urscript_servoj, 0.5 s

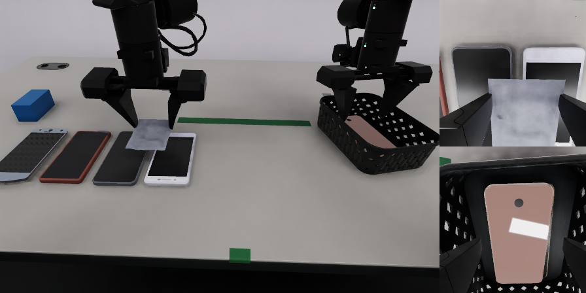R joints 10 128 85 -57 0 2, 357 -257 52, -14 -3 -99, 16 -99 1, 79. L joints -34 112 69 -41 -3 -33, 302 134 57, 6 1 -100, -1 -100 -1, 62. Camera -100 10 302, 81 1 -59, 2 -100 1
servoj([0.1677, 2.2360, 1.4819, -0.9916, 0.0031, 0.0286]) # right
rq_move(3) # right
servoj([-0.6019, 1.9557, 1.2121, -0.7103, -0.0442, -0.5690]) # left
rq_move(57) # left

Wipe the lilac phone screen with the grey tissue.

rq_move(0) # right
servoj([-0.6996, 1.9560, 1.1820, -0.6776, -0.0594, -0.6760]) # left
rq_move(70) # left
